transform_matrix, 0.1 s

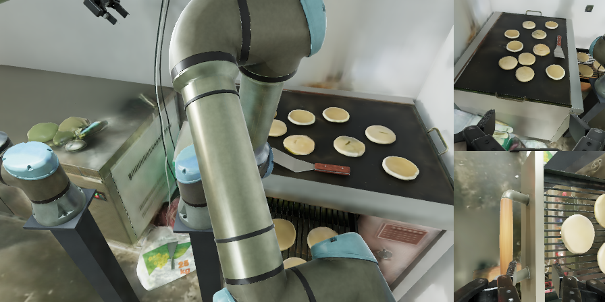R -359 -518 199, 34 4 -94, 92 -23 33, 46. L 482 76 593, -6 -69 -72, -100 8 0, 87. Camera -530 -344 849, 76 5 -65, 4 -100 -2
right matrix: 0.204 0.917 0.344 -0.359 0.973 -0.230 0.035 -0.518 0.111 0.327 -0.938 0.199; gripper: 0.046
left matrix: -0.057 -0.997 -0.058 0.482 -0.719 0.081 -0.690 0.076 0.692 0.002 -0.722 0.593; gripper: 0.087

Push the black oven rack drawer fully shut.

right matrix: 0.223 0.914 0.339 -0.410 0.975 -0.214 -0.065 -0.508 0.014 0.345 -0.938 0.195
left matrix: -0.057 -0.997 -0.057 0.482 -0.720 0.080 -0.690 0.076 0.692 0.002 -0.722 0.593; gripper: 0.088
